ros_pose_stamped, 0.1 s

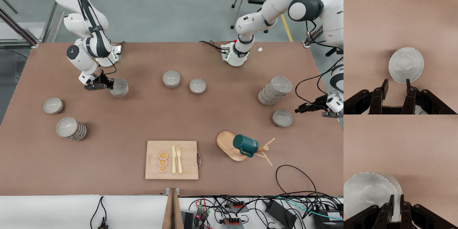R 326 -419 122, -4 13 -99, 5 -99 -13, 15. L 504 817 128, -1 -28 -96, 3 -96 28, 41. Camera 875 6 1047, -35 0 -94, 0 100 0
right_pose: {position: {x: 0.3258, y: -0.4191, z: 0.1221}, orientation: {x: -0.997, y: -0.026, z: 0.018, w: 0.067}}
right_gripper: {position: 0.0154}
left_pose: {position: {x: 0.5042, y: 0.8169, z: 0.1277}, orientation: {x: 0.990, y: 0.012, z: -0.006, w: 0.142}}
left_gripper: {position: 0.0412}

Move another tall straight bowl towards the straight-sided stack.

right_pose: {position: {x: 0.3286, y: -0.3691, z: 0.1282}, orientation: {x: -0.997, y: -0.015, z: 0.004, w: 0.071}}
right_gripper: {position: 0.0003}
left_pose: {position: {x: 0.5172, y: 0.8260, z: 0.0863}, orientation: {x: 0.989, y: 0.011, z: -0.001, w: 0.144}}
left_gripper: {position: 0.0409}
